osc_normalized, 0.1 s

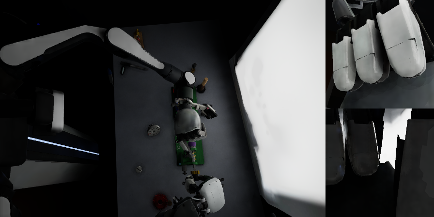R 476 -186 115, -8 71 -70, -99 4 16, 17, tips 34 94 68, 35 49 73, 22 72 5, 35 72 -11, 50 70 -24. L 480 -59 143, -23 -52 -82, -23 -79 56, 89, tips 29 -131 75, 34 -14 79, 19 -71 12, 34 -70 -2, 41 -78 -26. Camera 358 -130 866, 3 29 -96, 99 -11 0

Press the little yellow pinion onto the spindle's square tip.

[0.000, 0.000, 0.000, 0.000, 0.000, 0.000, 1.00, 0.000, 0.000, 0.000, 0.000, 0.000, 0.000, 0.000, 0.000, 0.000, 0.000, 0.000, 0.000, 0.000, 0.000, 0.000, -0.001, -0.009, -0.005, 0.000, 0.000, 0.000, -1.00, 0.000, 0.000, 0.000, 0.000, 0.000, 0.000, 0.000, 0.000, 0.000, 0.000, 0.000, 0.000, 0.000, 0.000, 0.000]
